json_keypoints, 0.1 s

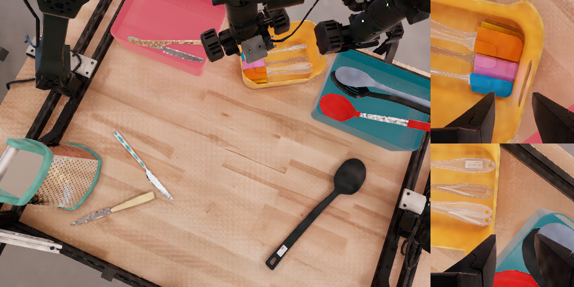R 305 -132 112, 2 15 -99, 59 -80 -11, 27. L 222 64 108, 6 -16 -99, -67 73 -16, 27. Camera -102 6 700, 15 6 -99, 39 -92 0
{"right": {"points": [302.2, -150.4, 230.6, 291.0, -113.8, 114.5, 318.4, -151.0, 109.5]}, "left": {"points": [214.7, 83.1, 226.3, 206.8, 81.2, 104.3, 237.9, 47.3, 111.7]}}

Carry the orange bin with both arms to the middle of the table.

{"right": {"points": [300.3, -136.3, 234.2, 295.3, -91.1, 120.7, 319.0, -130.8, 113.6]}, "left": {"points": [202.3, 89.0, 235.4, 199.5, 93.6, 113.2, 223.0, 53.2, 120.3]}}
